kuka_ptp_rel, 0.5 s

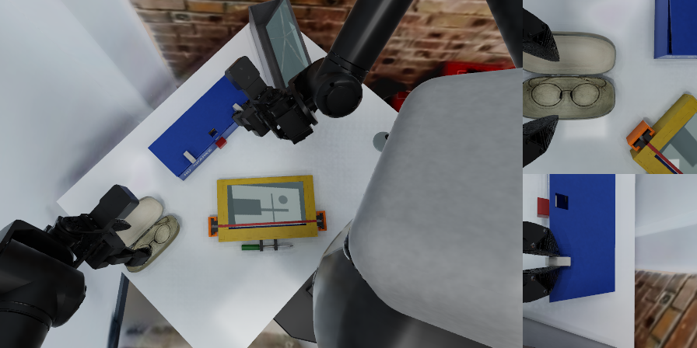R joints 84 -149 -44 -123 -127 -29 -62, 434 -88 88, 56 0 -83, 1 -100 0, 12. L joints 63 123 34 -107 40 27 -43, 387 299 85, -9 -17 -98, -100 2 9, 69. Camera 183 100 854, 13 -14 -98, -72 -69 0

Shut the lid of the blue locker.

R: PTP_REL {A1 2.17, A2 -0.90, A3 0.94, A4 1.12, A5 2.40, A6 -2.28, A7 -0.19}
R: GRIP(6.8)
L: GRIP(70.1)
